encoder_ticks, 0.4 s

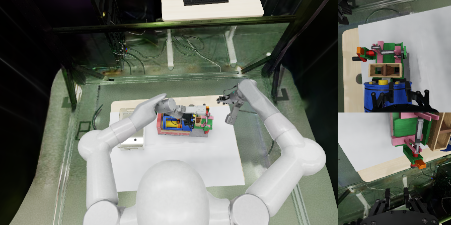R joints 88 52 -99 -67 -38 -53 34, 562 -303 220, 29 22 -93, 13 96 26, 25. L joints -78 12 89 -71 -37 33 -45, 468 -127 211, 6 -57 -82, -99 10 -13, 22. Camera 30 4 1229, 43 -1 -90, -6 -100 -2
3047,2638,923,1285,1619,1439,2430,25,1166,2185,3064,1241,1629,2423,1541,22

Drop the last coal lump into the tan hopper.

3047,2638,923,1285,1619,1439,2430,26,1117,2384,3065,1109,1625,2406,1453,21
